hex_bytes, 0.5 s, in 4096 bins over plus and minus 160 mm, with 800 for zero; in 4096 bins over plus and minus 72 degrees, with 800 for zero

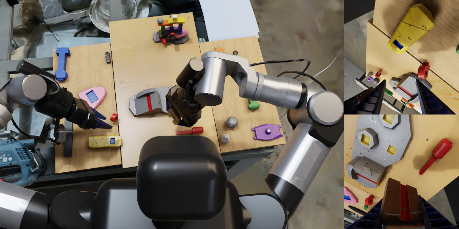R 18 948 328, -26 97 4, 60 19 -78, 54. L -203 976 314, 60 79 -12, -51 49 71, 53. Camera 1063, 1 94 33, 100 -1 0

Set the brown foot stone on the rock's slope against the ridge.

4797CB9008957F48AF93B5FC494904B5566D59E44F
